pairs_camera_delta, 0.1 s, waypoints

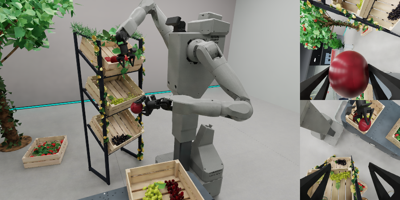R -160 -252 1320, 23 96 12, -64 25 -72, 89. L -82 47 1219, -88 14 46, 36 83 43, 79. Camera 1466, 0 -94 -34

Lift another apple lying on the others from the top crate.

R: position x=-3 y=-86 z=+66 rotation rx=+3.5 ry=+11.9 rz=+13.6 grip=+1 | L: position x=+20 y=+166 z=-61 rotation rx=+5.0 ry=+3.2 rz=-29.6 grip=-14
